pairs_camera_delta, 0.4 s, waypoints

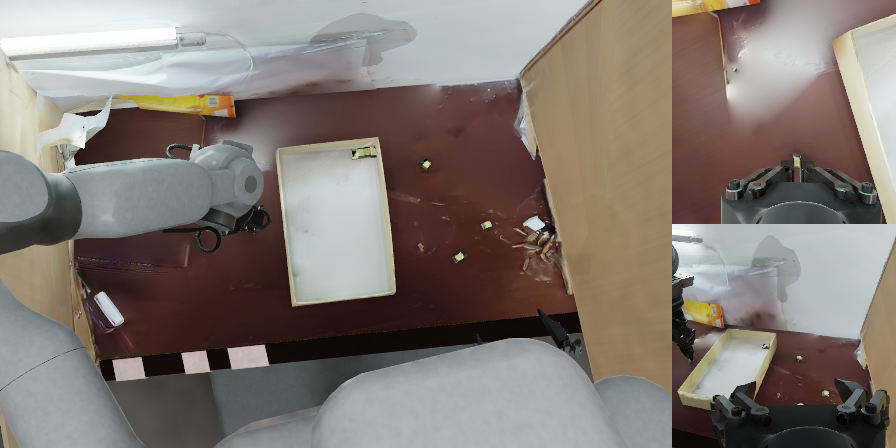R 228 133 1111, -32 -70 63, 93 -35 8, 89. L -159 1 1346, -6 15 99, 98 21 3, 8. Camera 1340, 0 -17 -99

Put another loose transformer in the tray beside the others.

R: position x=+0 y=+0 z=+0 | L: position x=+13 y=-14 z=-46 rotation rx=+1.5 ry=-1.1 rz=-1.8 grip=-5
